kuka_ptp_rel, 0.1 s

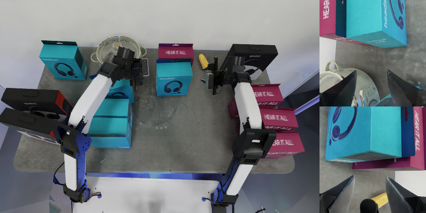R joints -1 116 107 -41 -32 -96, 533 -222 203, 53 53 -66, 75 6 66, 41. L joints -23 120 123 -51 9 65, 508 67 232, 52 -39 -76, -85 -11 -52, 40. Camera -9 -2 945, 44 -2 -90, 3 -100 4

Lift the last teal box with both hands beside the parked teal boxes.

R: PTP_REL {A1 0.43, A2 3.44, A3 3.95, A4 -0.21, A5 -0.05, A6 0.26}
R: GRIP(39.9)
L: PTP_REL {A1 -0.09, A2 2.49, A3 0.30, A4 2.83, A5 0.45, A6 0.32}
L: GRIP(39.9)
